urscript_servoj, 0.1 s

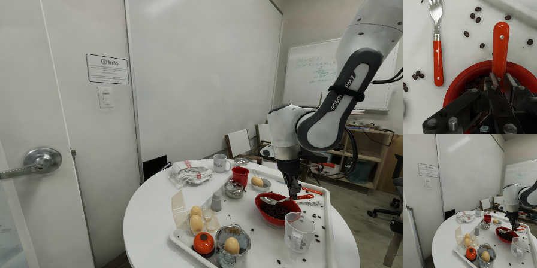R joints 0 38 0 -123 -15 147 -19, 485 -20 108, -23 -15 -96, -54 84 0, 13. Camera 411 615 480, 62 -74 -25, -76 -64 2
servoj([0.0075, 0.6577, -0.0080, -2.1402, -0.2616, 2.5572, -0.3243])
rq_move(218)

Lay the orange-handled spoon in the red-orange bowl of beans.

servoj([0.0089, 0.6610, -0.0080, -2.1382, -0.2620, 2.5542, -0.3241])
rq_move(255)
